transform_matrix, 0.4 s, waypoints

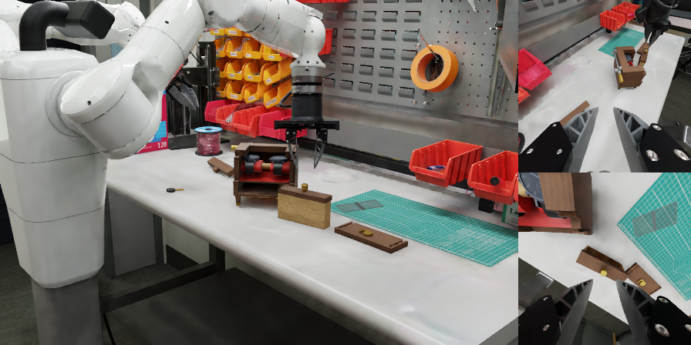R 491 -176 139, -13 -12 -98, 64 -77 1, 36. L 489 234 222, 34 -57 -74, -86 -52 0, 23. Camera -434 -978 471, 67 69 -28, 72 -70 0
right matrix: 0.758 0.638 -0.134 0.491 0.627 -0.770 -0.120 -0.176 -0.180 0.008 -0.984 0.139; gripper: 0.036
left matrix: 0.383 -0.857 0.344 0.489 -0.636 -0.515 -0.574 0.234 0.669 0.001 -0.743 0.222; gripper: 0.023

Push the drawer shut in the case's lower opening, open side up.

right matrix: 0.763 0.632 -0.140 0.485 0.621 -0.775 -0.113 -0.179 -0.180 -0.001 -0.984 0.092
left matrix: 0.383 -0.857 0.344 0.489 -0.637 -0.515 -0.573 0.234 0.668 0.000 -0.744 0.222
